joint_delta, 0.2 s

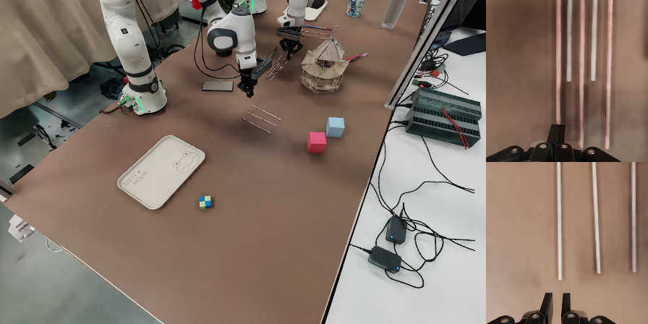R joints 55 10 -24 -149 0 163 40, 404 -303 67, 11 -1 -99, -13 -99 0, 13. L joints 2 42 -43 -120 45 148 17, 419 119 16, 0 -10 -99, -100 -2 0, 3. Camera 857 -1141 858, -30 50 -81, 87 49 -2

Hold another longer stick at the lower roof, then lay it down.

R493511503508512501494501 L497503502504502500499497
